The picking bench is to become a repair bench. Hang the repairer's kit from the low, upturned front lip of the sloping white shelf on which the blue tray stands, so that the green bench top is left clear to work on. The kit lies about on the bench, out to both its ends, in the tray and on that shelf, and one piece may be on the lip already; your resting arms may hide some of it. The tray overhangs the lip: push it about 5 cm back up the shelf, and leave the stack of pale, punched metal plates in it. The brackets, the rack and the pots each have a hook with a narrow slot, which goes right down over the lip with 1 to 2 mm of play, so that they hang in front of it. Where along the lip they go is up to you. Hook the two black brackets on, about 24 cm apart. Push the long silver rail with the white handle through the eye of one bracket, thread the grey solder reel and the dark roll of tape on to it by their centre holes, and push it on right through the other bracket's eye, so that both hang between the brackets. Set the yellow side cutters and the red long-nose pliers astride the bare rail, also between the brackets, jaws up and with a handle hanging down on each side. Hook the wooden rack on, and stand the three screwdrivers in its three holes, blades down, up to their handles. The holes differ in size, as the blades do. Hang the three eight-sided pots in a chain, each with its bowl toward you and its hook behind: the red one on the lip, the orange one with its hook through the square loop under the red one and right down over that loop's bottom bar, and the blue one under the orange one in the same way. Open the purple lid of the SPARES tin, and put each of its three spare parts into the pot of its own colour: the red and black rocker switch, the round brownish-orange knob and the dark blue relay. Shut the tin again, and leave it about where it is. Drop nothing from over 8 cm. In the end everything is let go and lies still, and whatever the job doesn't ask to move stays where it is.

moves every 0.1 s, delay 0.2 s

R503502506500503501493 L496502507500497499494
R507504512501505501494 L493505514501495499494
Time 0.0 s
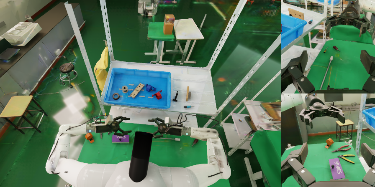C550 R513730368403513518519504598096e615723296 L490731368598509516516495401095e386727303

R511506521502508502481 L488508523502491499481
R514506527502511503484 L484509530502488498484
R513507524501510503489 L486509526501490498489
R513506524501510502479 L486508526501490498480
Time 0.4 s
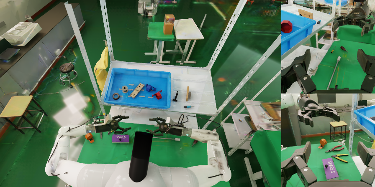C550 R517733375405510529530502595078e615725293 L486734377596507528528497404077e386729300

R514507527501511502482 L484509530502488498482
R515508528502512503488 L484511531502488498488
R509505518501507502500 L491507519501493498500
R509504517501507502481 L489507520501493498482
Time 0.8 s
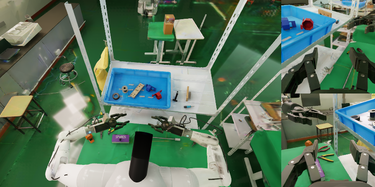C550 R524736386410507544544500590059e614728288 L481738388591503542542499409058e387732295

R514506525502510502482 L485509527501490499482e504507494
R515509527501511502488 L483511532501488499487e505508493
R510504518501507501500 L490506519501493499500
R508504515501506501484 L492506516500494499485
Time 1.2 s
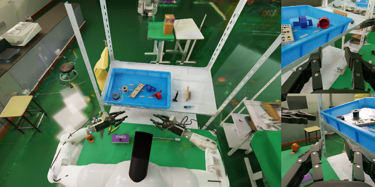C550 R529739395416504555555500584042e612732285 L475741399584501554554500416041e389736293

R508505516501506501484 L490506519501493499485
R508506515500506501489 L491507517501493500490
R508504513500505501500 L492507514500495500500
R506503511501504500500 L494505511500496500500
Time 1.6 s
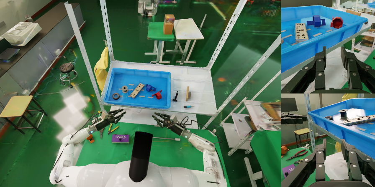C550 R533740400421502561561500579027e610735283 L472743406579500561561500421026e391738292

R504503508 L495503509500497500500
R503503506500502500494 L497503506501498500493
R503502506500502500494 L497503506501498500493
R503502506500503500500 L496503507500497500495
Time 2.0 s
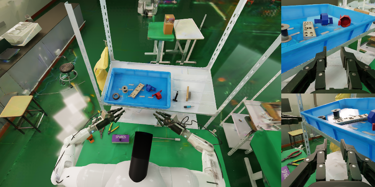C550 R535741404424502565565499576025e608737283 L471745410577499564564501423024e392740292

R503502506 L496502507
R503502506500502501500 L497503506500498500500
R502501504 L498502505
L499502502
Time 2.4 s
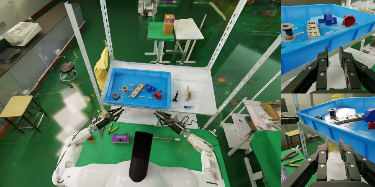C550 R536742406426501567567499574021e608737283 L469745412574499567567501426020e393741292

L499502501
hold
hold
hold
